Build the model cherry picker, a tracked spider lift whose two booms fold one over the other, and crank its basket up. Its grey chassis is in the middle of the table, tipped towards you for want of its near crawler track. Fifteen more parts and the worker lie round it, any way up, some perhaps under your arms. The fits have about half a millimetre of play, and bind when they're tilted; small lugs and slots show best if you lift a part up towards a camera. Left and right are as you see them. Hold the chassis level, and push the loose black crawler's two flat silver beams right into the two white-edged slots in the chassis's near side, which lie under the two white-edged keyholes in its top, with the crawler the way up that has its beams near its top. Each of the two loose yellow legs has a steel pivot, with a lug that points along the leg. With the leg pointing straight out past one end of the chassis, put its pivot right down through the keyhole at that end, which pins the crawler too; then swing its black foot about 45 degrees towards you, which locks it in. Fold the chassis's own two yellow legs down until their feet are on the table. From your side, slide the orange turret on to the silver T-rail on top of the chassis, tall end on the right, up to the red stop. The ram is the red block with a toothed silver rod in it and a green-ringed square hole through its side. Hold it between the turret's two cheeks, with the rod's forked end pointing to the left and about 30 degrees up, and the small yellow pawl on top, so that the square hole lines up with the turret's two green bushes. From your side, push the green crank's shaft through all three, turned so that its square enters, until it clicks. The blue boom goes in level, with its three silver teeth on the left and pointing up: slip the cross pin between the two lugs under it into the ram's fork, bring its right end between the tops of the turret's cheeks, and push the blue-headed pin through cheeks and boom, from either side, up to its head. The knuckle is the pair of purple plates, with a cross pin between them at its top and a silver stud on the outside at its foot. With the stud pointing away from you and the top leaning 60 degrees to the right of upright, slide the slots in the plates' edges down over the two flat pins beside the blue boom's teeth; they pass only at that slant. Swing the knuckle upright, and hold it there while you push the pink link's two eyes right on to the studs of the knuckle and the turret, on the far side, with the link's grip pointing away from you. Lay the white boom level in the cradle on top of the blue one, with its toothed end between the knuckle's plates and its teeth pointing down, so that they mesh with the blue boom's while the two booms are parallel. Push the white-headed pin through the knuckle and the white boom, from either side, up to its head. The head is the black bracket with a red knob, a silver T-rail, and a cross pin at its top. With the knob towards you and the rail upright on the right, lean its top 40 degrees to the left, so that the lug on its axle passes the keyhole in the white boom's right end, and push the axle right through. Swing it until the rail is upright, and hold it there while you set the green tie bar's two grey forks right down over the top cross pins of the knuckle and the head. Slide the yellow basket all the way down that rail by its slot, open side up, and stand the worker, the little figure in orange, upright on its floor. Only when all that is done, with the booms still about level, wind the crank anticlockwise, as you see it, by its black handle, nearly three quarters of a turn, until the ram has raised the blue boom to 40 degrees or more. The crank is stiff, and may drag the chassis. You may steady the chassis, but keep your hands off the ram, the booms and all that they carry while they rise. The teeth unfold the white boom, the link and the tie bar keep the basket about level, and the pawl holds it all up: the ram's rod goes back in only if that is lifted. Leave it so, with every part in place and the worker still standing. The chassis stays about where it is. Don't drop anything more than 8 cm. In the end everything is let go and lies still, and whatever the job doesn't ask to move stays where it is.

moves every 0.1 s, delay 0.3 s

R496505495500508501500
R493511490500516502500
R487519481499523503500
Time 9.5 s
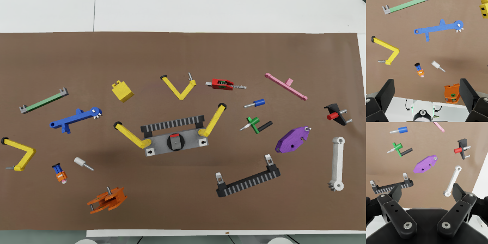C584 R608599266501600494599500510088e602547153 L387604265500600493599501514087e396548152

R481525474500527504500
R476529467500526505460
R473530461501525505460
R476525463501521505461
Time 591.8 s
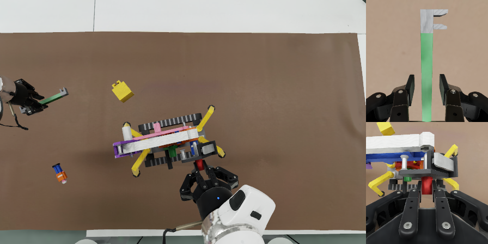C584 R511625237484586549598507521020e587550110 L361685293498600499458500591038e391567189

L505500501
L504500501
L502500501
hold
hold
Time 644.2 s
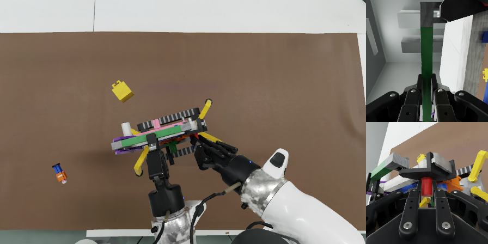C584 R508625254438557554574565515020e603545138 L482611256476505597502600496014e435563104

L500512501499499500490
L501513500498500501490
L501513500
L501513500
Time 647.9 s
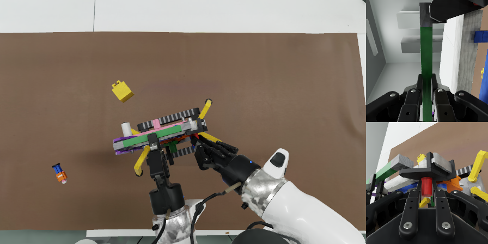C584 R508625254438557554574565515020e603545138 L482613256476506597501600494014e436564104

L499508499
L499508499
L499508499
L499508499
L499508499
L499508499
L499508499
L499508500
L499508500
R500499501500500500515 L499504500499499500490
R500499501500500500515 L500500500500500500490
R506494495500500500515 L500500500500500500515
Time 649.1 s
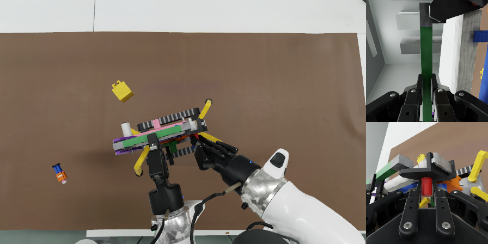C584 R508625254438557554574565515020e603545138 L482613256477506597501600494014e436563104

R511490489500500500509 L500500500500500500515
R520484479 L502499491500500500515
R529482469 L505498482500500500507
R526488469 L505495483
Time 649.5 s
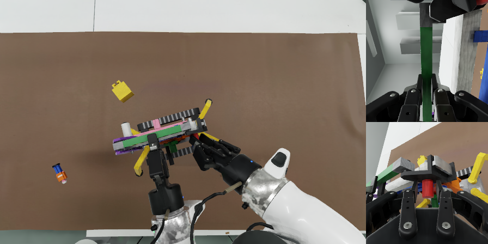C584 R509622255439557555574566515035e604545137 L482613256477506597501600494022e435563104

R527493468494496493500 L505491472
R528498471489494486500 L504488464
R524504478489495487500 L501488469
R527508482488496484500 L498473474497497498500
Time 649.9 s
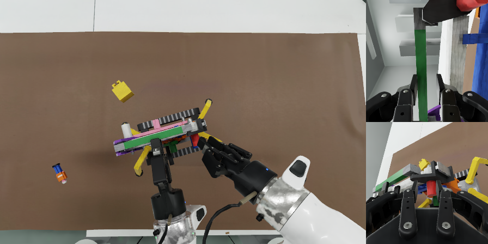C584 R514615251439556556574565515035e608546128 L485615252479507598501600493028e433563102

R526509485488495483500 L493460481492496496500
R519508488489496486500 L491460488492496496500
R523505492488495485500 L489461496487497493500
R529504493487493482500 L488466503483497491500
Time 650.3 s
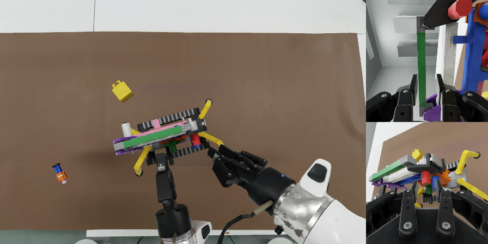C584 R521614246446570546583555513035e607547117 L486612243479511597504599489028e427562098

R539506495487491481500 L487472511480497490540
R545505498487491482500 L487477518479498490540
R542507500489491485500 L490485520480499491540
R542510503491490488500 L491491522481499492540
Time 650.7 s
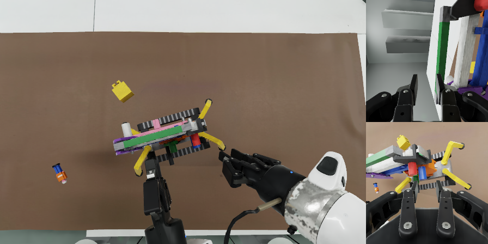C584 R529614244456583535590542513035e605548115 L482600242478525594512597478029e418559098

R543513506492489490500 L492493523482499492531
R545516508492488490500 L491493524483499492518
R534515508493490492500 L494493519486499494505
R534516509493490494500 L492494521486499494500
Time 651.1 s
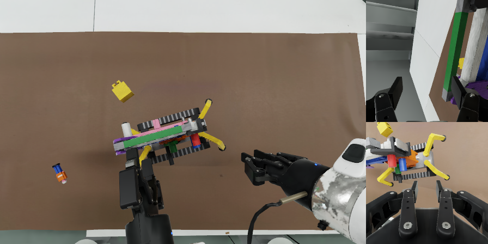C584 R542613244466590526594531516035e604547115 L477597248479542588521590462082e411554104

R535517510494489495500 L490496523485498494500
R542518511493488495500 L487496527484498493500
R534516509494490496500 L490496522487498494500
R535516510494489497500 L490499525486498494500
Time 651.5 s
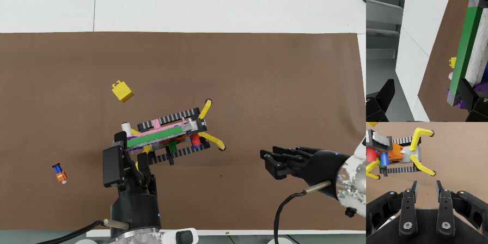C584 R554616246470593520594526522035e605547118 L473597254481554582528583451087e409551112

R536517510494487497500 L489502526485498494500
R541518511494485497500 L486503530483498494500
R533517509494488498500 L489501525486499495500
R530516509493487500500 L489505529485499494500
